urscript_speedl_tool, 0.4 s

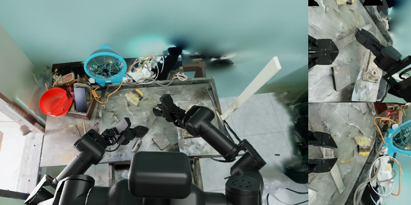R 3 1162 543, -49 71 51, 74 3 67, 27. L -62 1157 413, 67 63 39, 51 0 -86, 0. Camera 1192, -1 89 45, 100 1 0

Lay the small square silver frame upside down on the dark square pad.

speedl(in_tool([-0.015, -0.055, -0.015, 0.00, 0.00, 0.00]), a=5) # right
rq_move(255) # right
speedl(in_tool([0.000, 0.000, 0.000, 0.00, 0.00, 0.00]), a=5) # left
rq_move(255) # left
